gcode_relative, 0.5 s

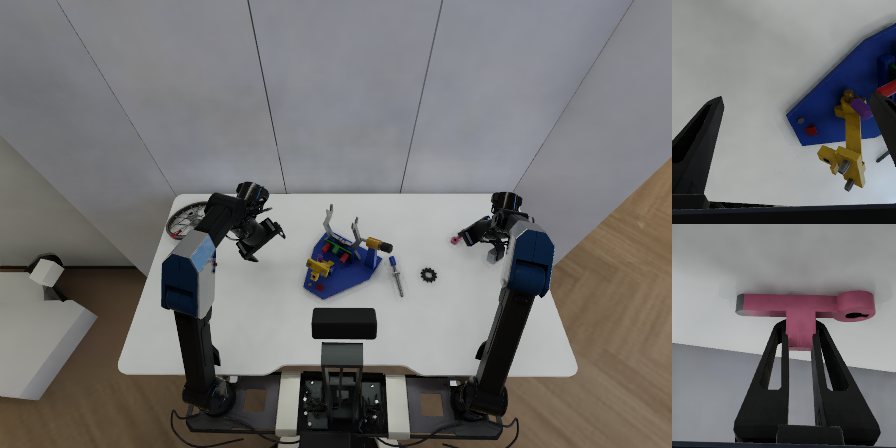R 474 -377 25, 46 31 -84, -57 82 -1, 15. L 350 206 127, 19 -22 -96, 59 -76 29, 95. Camera -139 4 951, 57 2 -82, 2 -100 -1

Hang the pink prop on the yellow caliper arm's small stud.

T1 G91 G1 X-0.9 Y-0.2 Z37.4 A0.2 B0.1 C0.0 S0.0
T2 G91 G1 X-6.3 Y36.9 Z15.3 A12.4 B-12.1 C-12.1 S96.6
